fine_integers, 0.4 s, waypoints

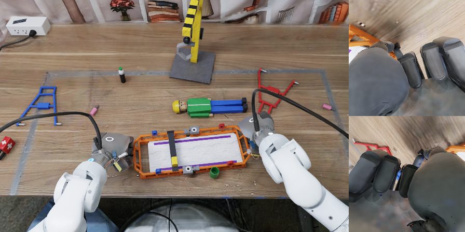R 444 -209 40, 2 -29 -96, -100 -2 -2, 3, tips -29 -162 221, -27 -172 222, -10 -145 132, 11 -149 125, 27 -153 115. L 405 161 43, 8 -16 -98, 99 15 6, 4, tips -22 158 228, -24 170 229, -4 146 139, 19 148 135, 33 153 123. Camera 38 34 879, 52 -1 -86, -2 -100 0
44424,-20935,3953,20896,-20554,3262,343,-2924,-16213,22123,-2658,-17203,22248,-980,-14520,13175,1065,-14880,12509,2691,-15327,11510,40547,16129,4336,19480,22522,-986,380,-2180,15833,22819,-2363,16956,22871,-385,14574,13906,1852,14770,13506,3267,15265,12283

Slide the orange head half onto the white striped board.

44438,-21017,3950,20904,-20546,3239,0,-2930,-16179,22148,-2650,-17175,22233,-982,-14524,13169,1065,-14880,12509,2690,-15332,11506,40629,14167,4246,19524,22503,-1027,0,-2194,15801,22842,-2360,16948,22866,-382,14568,13911,1852,14770,13506,3265,15269,12280
